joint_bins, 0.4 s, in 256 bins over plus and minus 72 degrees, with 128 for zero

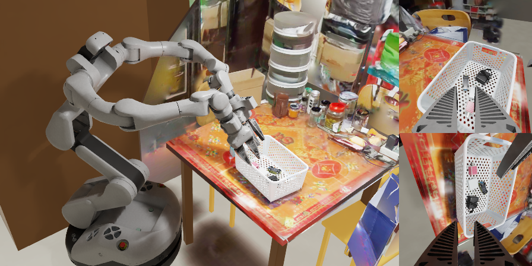R joints 37 -29 -81 -67 -17 8 67, 749 -77 193, 46 17 -87, 57 69 44, 37. L joints -33 42 82 -89 -118 41 47, 739 101 170, 66 -14 -74, -21 -98 0, 39. Camera 987 -1404 1236, -28 78 -56, 94 34 0

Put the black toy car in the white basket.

128 128 128 128 128 128 128 79 128 128 128 128 128 128 128 85
